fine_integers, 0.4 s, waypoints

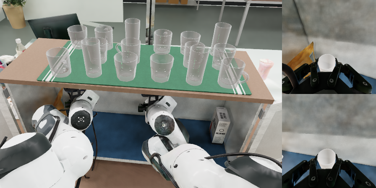R 670 -16 192, 88 13 -46, 15 -99 0, 61. L 686 332 191, 86 27 -44, 30 -95 -1, 60. Camera -177 1 903, 79 3 -61, 6 -100 2
67047,-1588,19202,-26207,-1958,-15856,6117,68638,33234,19082,-25031,-3767,-15677,6046

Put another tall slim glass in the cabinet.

68133,-1046,18506,-26154,-2132,-15844,2078,69899,32587,18960,-25298,-3670,-15614,2061
